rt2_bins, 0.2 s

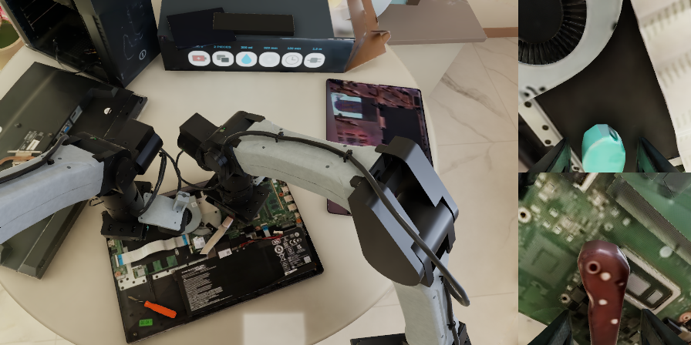R 284 -23 27, -1 0 -100, -61 -80 1, 43. L 271 163 24, -1 0 -100, -99 16 1, 42. Camera -1 0 713, 47 -10 -88, -10 -99 5

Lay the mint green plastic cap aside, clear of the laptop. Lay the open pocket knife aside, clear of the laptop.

0 128 128 128 127 127 128 145 128 128 128 127 127 128 146
